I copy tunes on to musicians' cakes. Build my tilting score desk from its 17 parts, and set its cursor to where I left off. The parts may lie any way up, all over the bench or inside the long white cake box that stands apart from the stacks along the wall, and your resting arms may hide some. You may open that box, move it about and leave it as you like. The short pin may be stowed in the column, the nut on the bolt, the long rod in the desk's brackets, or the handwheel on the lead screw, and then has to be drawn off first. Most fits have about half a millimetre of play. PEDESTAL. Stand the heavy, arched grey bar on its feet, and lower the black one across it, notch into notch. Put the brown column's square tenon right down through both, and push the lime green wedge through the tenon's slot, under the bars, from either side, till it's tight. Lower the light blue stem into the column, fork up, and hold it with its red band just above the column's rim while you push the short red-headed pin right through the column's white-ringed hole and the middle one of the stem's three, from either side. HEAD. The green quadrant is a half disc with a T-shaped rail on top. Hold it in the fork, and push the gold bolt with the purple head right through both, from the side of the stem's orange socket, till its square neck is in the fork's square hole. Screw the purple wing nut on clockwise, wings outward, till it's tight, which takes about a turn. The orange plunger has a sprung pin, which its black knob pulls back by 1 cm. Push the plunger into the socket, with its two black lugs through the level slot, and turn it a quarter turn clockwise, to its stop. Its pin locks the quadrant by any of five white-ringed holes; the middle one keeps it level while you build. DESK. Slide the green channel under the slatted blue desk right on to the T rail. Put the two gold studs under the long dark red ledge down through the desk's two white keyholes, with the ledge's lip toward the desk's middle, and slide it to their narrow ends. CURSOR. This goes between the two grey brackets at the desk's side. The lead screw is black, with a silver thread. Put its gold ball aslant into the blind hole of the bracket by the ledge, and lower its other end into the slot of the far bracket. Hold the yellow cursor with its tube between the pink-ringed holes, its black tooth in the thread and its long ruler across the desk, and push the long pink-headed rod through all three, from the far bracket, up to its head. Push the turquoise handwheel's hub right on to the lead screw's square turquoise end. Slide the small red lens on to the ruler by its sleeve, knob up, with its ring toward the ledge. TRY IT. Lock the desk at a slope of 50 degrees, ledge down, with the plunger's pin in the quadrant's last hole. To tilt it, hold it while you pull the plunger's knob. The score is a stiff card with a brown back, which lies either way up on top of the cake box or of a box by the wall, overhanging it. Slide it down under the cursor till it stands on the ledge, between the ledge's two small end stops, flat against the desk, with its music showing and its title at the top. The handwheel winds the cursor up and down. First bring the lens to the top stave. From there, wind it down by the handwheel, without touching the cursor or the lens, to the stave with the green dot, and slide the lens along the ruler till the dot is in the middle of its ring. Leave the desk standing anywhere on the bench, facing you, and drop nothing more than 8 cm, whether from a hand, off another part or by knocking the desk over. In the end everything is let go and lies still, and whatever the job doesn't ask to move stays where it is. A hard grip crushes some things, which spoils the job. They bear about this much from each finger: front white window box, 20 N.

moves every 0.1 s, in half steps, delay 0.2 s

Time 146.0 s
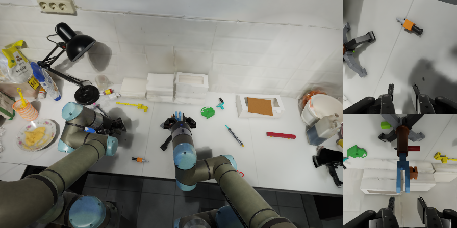C556 R512693380496551586400500496039 L435732379544588520424548456031

L315548439447394481500
L322546421445390477500
L341542406449394475500
L365536403455402474500
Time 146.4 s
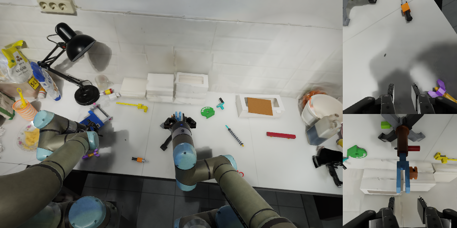C556 R512693380496551586400500496039 L401741369541589518477530408031

L393530409463416476500
L424522426471434481500
L456514452481460487500
L481506479492482494500
